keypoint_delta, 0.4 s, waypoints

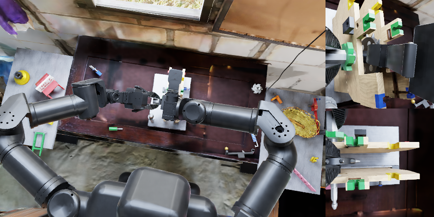R 41 1204 263, 4 96 27, 99 -1 -14, 10. L -30 1229 272, 71 70 7, -11 21 -97, 22. Camera 1376, 0 98 19, 100 0 0

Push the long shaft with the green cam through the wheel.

R498500499504500499495500501 L504499494502496531497503488
